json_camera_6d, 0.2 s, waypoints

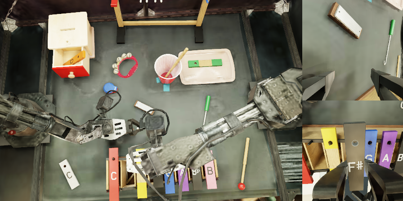R 16 178 644, 2 27 96, 100 -8 0, 26. L -53 100 813, 72 -1 69, 67 -21 -71, 59. Camera 854, -1 -28 -96
{"right": {"position": [0.016, 0.178, 0.644], "rotation": [-0.075, -0.960, 0.271, 0.997, -0.077, 0.004], "gripper": 0.026}, "left": {"position": [-0.053, 0.100, 0.813], "rotation": [-0.154, -0.978, 0.142, 0.672, -0.209, -0.711], "gripper": 0.059}}

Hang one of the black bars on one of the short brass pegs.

{"right": {"position": [0.019, 0.136, 0.641], "rotation": [-0.064, -0.959, 0.275, 0.998, -0.064, 0.008], "gripper": 0.000}, "left": {"position": [-0.053, 0.100, 0.812], "rotation": [-0.153, -0.978, 0.143, 0.672, -0.209, -0.711], "gripper": 0.059}}
